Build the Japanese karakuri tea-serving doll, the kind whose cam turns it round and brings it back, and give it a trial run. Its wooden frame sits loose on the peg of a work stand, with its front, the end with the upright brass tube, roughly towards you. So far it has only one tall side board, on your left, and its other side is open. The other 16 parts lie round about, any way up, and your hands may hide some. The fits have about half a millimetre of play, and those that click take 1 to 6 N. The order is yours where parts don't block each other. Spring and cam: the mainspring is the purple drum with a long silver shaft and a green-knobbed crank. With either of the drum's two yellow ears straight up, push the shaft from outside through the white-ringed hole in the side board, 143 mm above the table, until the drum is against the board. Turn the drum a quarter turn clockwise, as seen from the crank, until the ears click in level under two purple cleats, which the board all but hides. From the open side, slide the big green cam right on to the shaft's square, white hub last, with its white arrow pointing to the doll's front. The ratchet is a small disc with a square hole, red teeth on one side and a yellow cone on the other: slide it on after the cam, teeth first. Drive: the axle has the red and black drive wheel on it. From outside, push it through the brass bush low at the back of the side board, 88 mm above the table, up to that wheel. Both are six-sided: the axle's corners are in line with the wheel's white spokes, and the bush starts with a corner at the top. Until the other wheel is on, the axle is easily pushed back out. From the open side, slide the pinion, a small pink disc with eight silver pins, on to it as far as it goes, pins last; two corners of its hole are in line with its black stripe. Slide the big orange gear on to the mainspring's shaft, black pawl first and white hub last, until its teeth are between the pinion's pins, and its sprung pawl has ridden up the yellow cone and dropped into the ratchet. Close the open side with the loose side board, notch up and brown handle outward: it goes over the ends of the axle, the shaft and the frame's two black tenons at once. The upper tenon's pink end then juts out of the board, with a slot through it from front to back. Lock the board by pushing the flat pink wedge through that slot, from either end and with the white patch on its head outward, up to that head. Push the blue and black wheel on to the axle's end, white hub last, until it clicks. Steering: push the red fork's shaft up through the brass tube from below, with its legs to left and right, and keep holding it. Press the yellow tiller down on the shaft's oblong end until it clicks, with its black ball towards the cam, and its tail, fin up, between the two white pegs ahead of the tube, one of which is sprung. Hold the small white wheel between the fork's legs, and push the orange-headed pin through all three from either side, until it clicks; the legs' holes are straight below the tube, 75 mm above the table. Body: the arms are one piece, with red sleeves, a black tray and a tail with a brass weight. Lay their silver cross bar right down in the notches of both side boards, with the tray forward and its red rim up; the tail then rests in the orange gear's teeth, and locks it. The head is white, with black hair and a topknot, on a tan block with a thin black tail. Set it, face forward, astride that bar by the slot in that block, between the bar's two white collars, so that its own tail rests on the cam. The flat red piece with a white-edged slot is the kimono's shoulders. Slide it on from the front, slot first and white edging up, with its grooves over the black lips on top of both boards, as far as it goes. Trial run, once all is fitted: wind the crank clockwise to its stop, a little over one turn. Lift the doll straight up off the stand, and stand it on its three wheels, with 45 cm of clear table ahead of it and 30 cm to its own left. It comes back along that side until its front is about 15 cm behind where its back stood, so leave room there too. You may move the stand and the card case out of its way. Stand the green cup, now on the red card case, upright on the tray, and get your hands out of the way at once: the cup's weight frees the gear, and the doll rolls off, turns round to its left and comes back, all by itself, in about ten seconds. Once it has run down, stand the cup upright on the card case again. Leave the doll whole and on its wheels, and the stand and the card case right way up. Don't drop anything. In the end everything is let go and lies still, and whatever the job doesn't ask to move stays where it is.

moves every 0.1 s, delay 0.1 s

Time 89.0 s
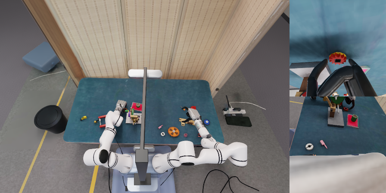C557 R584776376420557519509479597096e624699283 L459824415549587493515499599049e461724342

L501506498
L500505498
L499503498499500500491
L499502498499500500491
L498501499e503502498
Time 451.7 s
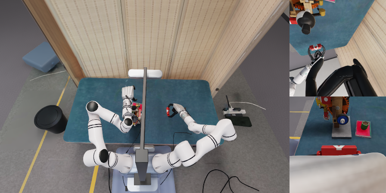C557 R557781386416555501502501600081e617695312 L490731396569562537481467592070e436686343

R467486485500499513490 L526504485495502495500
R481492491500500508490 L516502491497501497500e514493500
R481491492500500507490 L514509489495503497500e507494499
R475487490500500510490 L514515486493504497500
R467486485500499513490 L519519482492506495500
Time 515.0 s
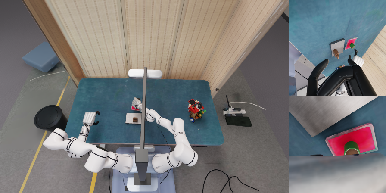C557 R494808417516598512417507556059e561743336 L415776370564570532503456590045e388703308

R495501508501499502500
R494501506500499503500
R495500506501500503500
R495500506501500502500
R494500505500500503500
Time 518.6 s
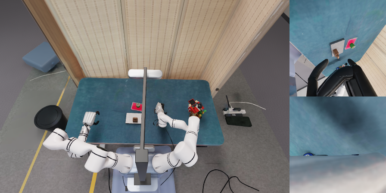C557 R554806400554584494450539577036e587734335 L415776370564570532503456590045e388703308

R532511480506505493500
R518506489504503496500e505515486
R518505490504501497500e510513482
R527505489507501497500
R534508485508501496500
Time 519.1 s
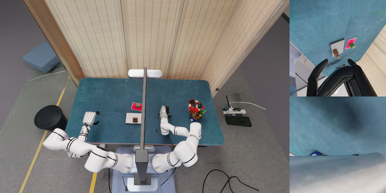C557 R567809394561579500457533584036e592741326 L415776370564570532503456590045e388703308

R519505490505500498500
R520504492505499499500
R528503493509498500500
R537506489509498499500
R522503493505498498500
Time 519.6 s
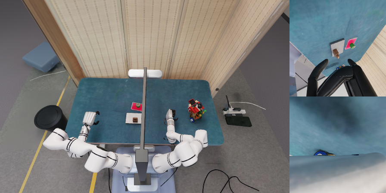C557 R582812389561578513457519588036e601744314 L415776370564570532503456590045e388703308

R523503493505497498500
R529502493509496500500
R541505489509497498500
R524503494505498498500e508500480
R524504494505498498500e506501482
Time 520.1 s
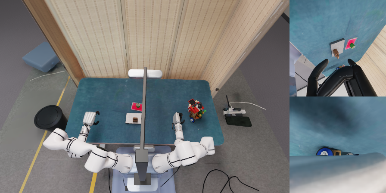C557 R596813386562575525453509588036e608743303 L415776370564570532503456590045e388703308

R529504495509497501500
R535506492507498498500
R530505496506498497500
R524507499505498499500
R522507499504498498500
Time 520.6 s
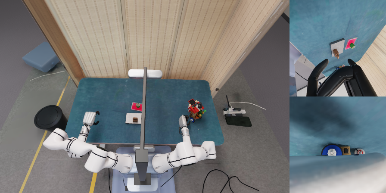C557 R609816384558573537450496586036e608745298 L415776370564570532503456590045e388703308

R516507501502499498500
R511507502
R508506503501499499500
R505505502
R504504502
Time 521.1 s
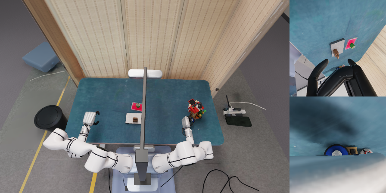C557 R614819385558571539449495586036e605748298 L415776370564570532503456590045e388703308

R503504503
R504504502
R503503501
R502503501
R501502501500500500488
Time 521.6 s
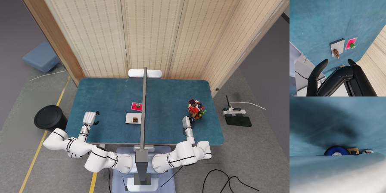C557 R616821386558571540448495585036e603750299 L415776370564570532503456590045e388703308

R501501500500500500488
hold
hold
hold
hold
R501501500500500499478
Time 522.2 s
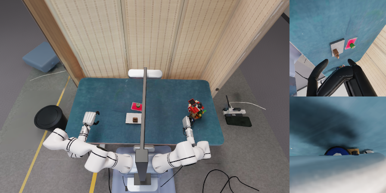C557 R616821386558571540448495585024e602750300 L415776370564570532503456590045e388703308

R502501501500500499478
R501501501500500500484
R501501500500500500484
R501501500499500500485
hold
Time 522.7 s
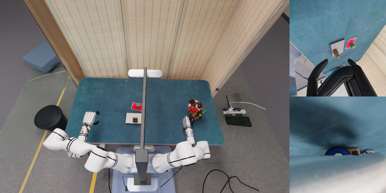C557 R617822387559570540448494585020e602751300 L415776370564570532503456590045e388703308

hold
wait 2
R501501500
R503501501
R504501502
R504501501
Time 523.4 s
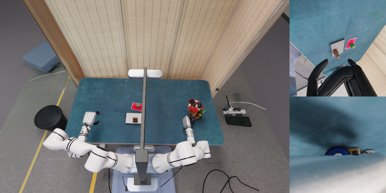C557 R617822387559571540448495585019e602750300 L415776370564570532503456590045e388703308

R504501501
R504501501
R504501500
R503501500
R502501499
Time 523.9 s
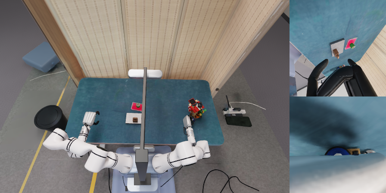C557 R618822388558571540448495585019e602750300 L415776370564570532503456590045e388703308

R502501499
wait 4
R500500499500501500516
R499499498500501500516
R499499498500500500518
R498497501501499500510
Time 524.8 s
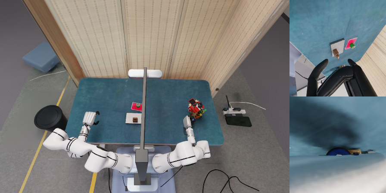C557 R618822387559571539449496586026e602750300 L415776370564570532503456590045e388703308

R498497502501499500506
R498497501
R499497501
R498497502
R493498498
R488499494
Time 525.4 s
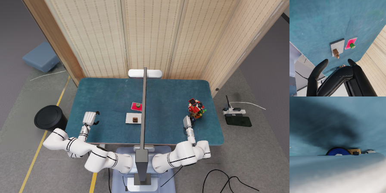C557 R617821387559570540448496585030e603750300 L415776370564570532503456590045e388703308

R481500492
R476499492500500502500
R469497496498499503528
R466495500497499503528
R472497501498499504514
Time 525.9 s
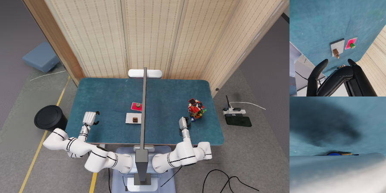C557 R605821384558572538447498585053e604749299 L415776370564570532503456590045e388703308

R471497504498498504505
R469495508497498503500
R463494510496497504500
R478496506497498503500
R478496507498498503500
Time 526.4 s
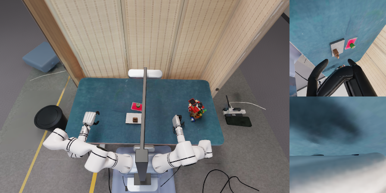C557 R590819387553577537444499583054e604748301 L415776370564570532503456590046e388703308

R472495509497498502500
R462494511496497504500
R474496507497498504500
R475496508498498503500
R470495510497498503500
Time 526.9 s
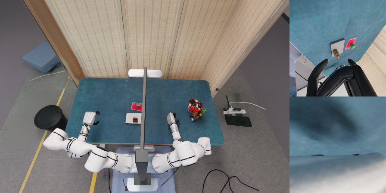C557 R578817391550580534441502581054e603747306 L415776370564570532503456590046e388703308

R462494511496496505500
R475496507497497503500
R476496507498498503500
R470495510497498504500
R461494512497496505500
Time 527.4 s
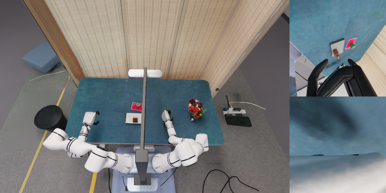C557 R565815395544584531438504578054e600747311 L415776370564570532503456590046e388703308

R475496507499497503500
R476497507498497503500
R470496510497497503500
R463494512498496505500
R476496507499497504500
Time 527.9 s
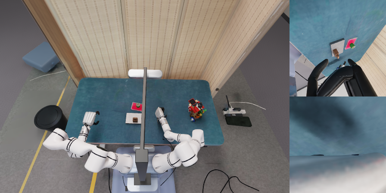C557 R549813400537588530433503574054e595747318 L415776370564570532503456590046e388703308

R479497508498497503500
R472497510497497503500
R465494512498496504500
R477497508498497503500
R478497509498498502500
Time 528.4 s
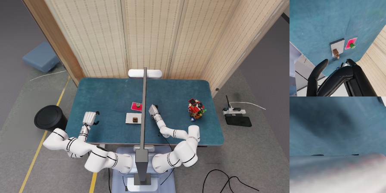C557 R534811405529591529428501569054e588745325 L415776370564570532503456590046e388703308

R472497512497497503500
R465496512497496504500
R479497508498498503500
R478498509498497503500
R472498512497497503500
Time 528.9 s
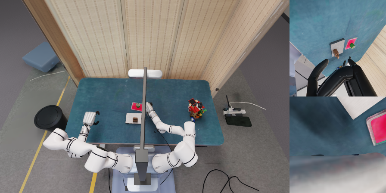C557 R522810410524594526425501566054e582743331 L415776370564570532503456590046e388703308

R465496513496496504500
R478498509497497503500
R479498510498498502500
R472499512496497503500
R466497512496496504500
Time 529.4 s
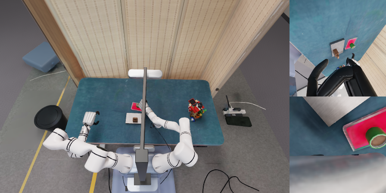C557 R506809416516596521420501560054e572740336 L415776370564570532503456590046e388703308

R480498509498498503500
R483499507498498502500
R483500507498498502500
R483498507498498502500
R487499505
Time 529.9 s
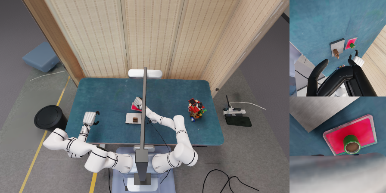C557 R497809420512598518418500557054e564738339 L415776370564570532503456590046e388703308

R489499505499499501500
R491500503
R493499503499500501500
R493500502498500502500
R492500502
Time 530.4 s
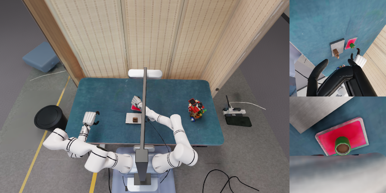C557 R492808422510598516417500556054e558736340 L415776370564570532503456590046e388703308

R493500503499499501500
R494500501
R498499501
hold
hold
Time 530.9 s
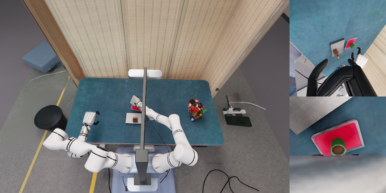C557 R490808422509598515416499555054e556736340 L415776370564570532503456590046e388703308

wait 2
R501508501
R502514502
R503516501
R503513501
R502511501
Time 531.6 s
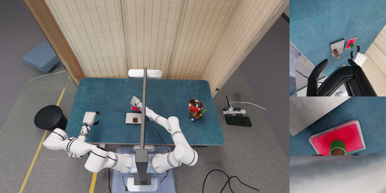C557 R491813423509598515416499555055e553741337 L415776370564570532503456590046e388703308

R501509500
R501508500
R501506500
R501506500
R500506501
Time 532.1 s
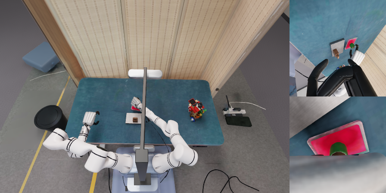C557 R491817424509598515416499555055e550745333 L415776370564570532503456590046e388703308

R500506499
R500503501
R500503501
R500502501
R500502501
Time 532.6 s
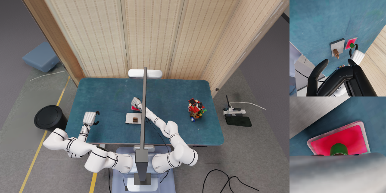C557 R491818424510599514417500555055e548746332 L415776370564570532503456590046e388703308

R500502501
R500502501
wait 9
R499501501
R499501501
R499501501
R499501501
R499501501
R499501501
R499501501
R499501501
R499501501
R499501501
R499501501
R500500500500500500489
R500500500500500500489
hold
hold
hold
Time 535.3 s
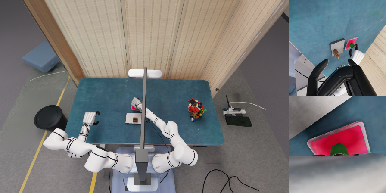C557 R491818423510599514417500555050e548746332 L415776370564570532503456590046e388703308

hold
R500502501500500500460
R500501500500500500460
R500501500500500500467
R500501500500500499467
R500501500500500499467
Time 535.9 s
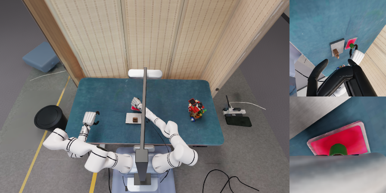C557 R491818423510598514417500555038e548746332 L415776370564570532503456590046e388703308

hold
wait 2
R501501500500500500521
R501501500500500500521
R501501500500500500517
R500500500500500500506
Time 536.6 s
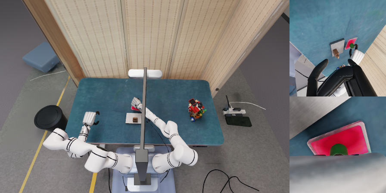C557 R492818423510598514417501555046e548745332 L415776370564570532503456590046e388703308

hold
hold
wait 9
R499499500498502500500
R499499501497503499500
R502498503497503497500
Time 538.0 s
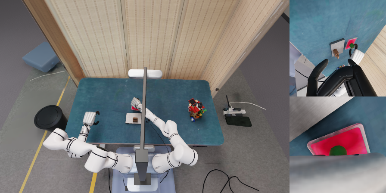C557 R490818423510599511418502557047e547744333 L415776370564570532503456590046e388703308

R503499502497504497500
R503499503499503498500
R503500503
R503502502
R500502501
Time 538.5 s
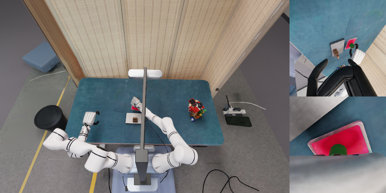C557 R491818424513599509420505559047e544739336 L415776370564570532503456590046e388703308

hold
hold
hold
hold
hold
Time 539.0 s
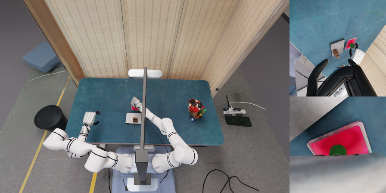C557 R491819424513599509420505559047e543740335 L415776370564570532503456590046e388703308

hold
R501500501500500500494
R501500501500500500494
hold
hold
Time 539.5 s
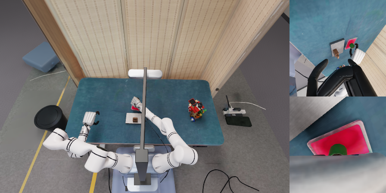C557 R491819424513599509420505560047e543740335 L415776370564570532503456590046e388703308

hold
hold
R500500500500500500460
R500500500500500500460
R500500500500500500467
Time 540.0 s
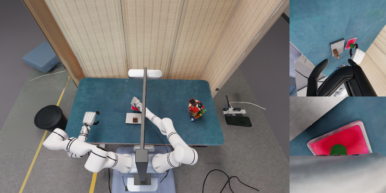C557 R491819424513599508420505559038e543739335 L415776370564570532503456590046e388703308

R500500500500500500467
R500500500500500500467
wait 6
R500491500
R500482500
R508475499501501499490e526471523
R512474499501503500490
R520471501503506501490
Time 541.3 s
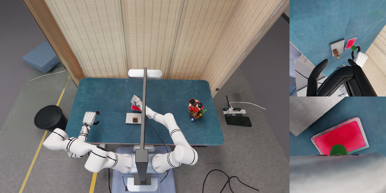C557 R492810424512599509421504561038e551732342 L415776370564570532503456590046e388703308

R527468501504509502490
R538467503506513502490
R543466503507515503490
R545467502506516504490
R546467502506516503490
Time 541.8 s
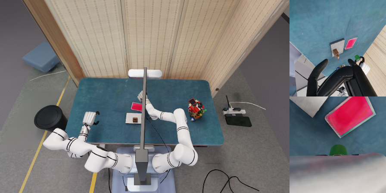C557 R512792426509598516438493578038e567723345 L415776370564570532503456590046e388703308

R540474499504514502490
R534480497502512502490
R530483497502512501490
R520488499502508500490
R520490497501507500490
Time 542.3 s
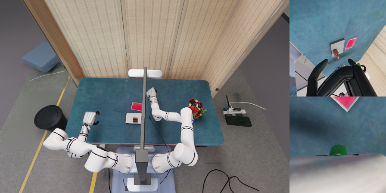C557 R529782425511598519456487589038e575720345 L415776370564570532503456590046e388703308

R528487495500510500490
R535484495500513500490
R521489497500508500490
R521490496500508500490e506501498
R528487494500511500490e507500498
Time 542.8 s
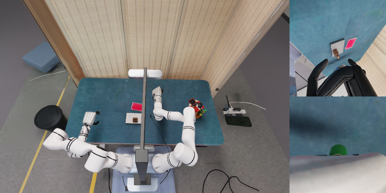C557 R540777423513598517470487595038e578717345 L415776370564570532503456590046e388703308

R534485494500513500490
R521490497500508500490
R522490497501508500490
R528488494500511500490
R535484494500513499490
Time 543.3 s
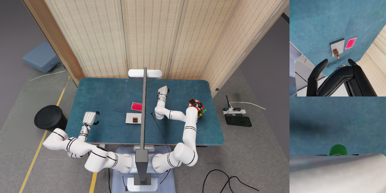C557 R553771420515598514488487598038e581716344 L415776370564570532503456590046e388703308

R521489496500508499490
R522490496500508500490
R529489495500511500490
R536485495501513499490
R522491497500508500490
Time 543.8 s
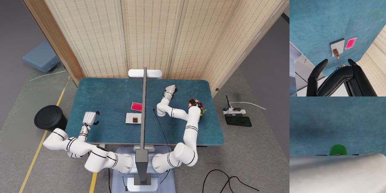C557 R567765418518598511507487599038e583713344 L415776370564570532503456590046e388703308

R524494497500508501490
R532496496499510501490
R538495496500512501490
R536500498500511503490
R536506499499511504490
